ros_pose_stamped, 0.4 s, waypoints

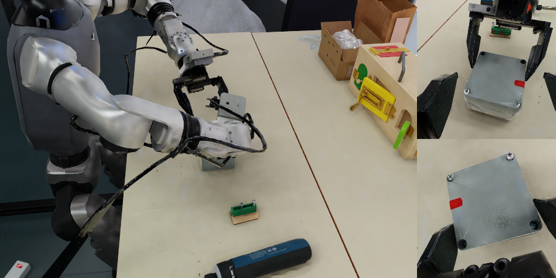R 292 -100 54, -6 71 -70, 100 9 0, 79. L 278 -43 111, 31 -87 -39, -94 -34 2, 78. Camera 224 -698 580, 6 76 -65, 100 -8 1
right_pose: {position: {x: 0.2925, y: -0.0998, z: 0.0540}, orientation: {x: -0.620, y: -0.681, z: -0.264, w: 0.286}}
right_gripper: {position: 0.0792}
left_pose: {position: {x: 0.2783, y: -0.0425, z: 0.1108}, orientation: {x: 0.687, y: -0.473, z: 0.448, w: 0.322}}
left_gripper: {position: 0.0782}

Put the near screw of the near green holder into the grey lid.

right_pose: {position: {x: 0.3001, y: -0.1304, z: 0.0840}, orientation: {x: -0.649, y: -0.647, z: -0.286, w: 0.278}}
right_gripper: {position: 0.0798}
left_pose: {position: {x: 0.2784, y: -0.0425, z: 0.1107}, orientation: {x: 0.687, y: -0.473, z: 0.447, w: 0.323}}
left_gripper: {position: 0.0789}
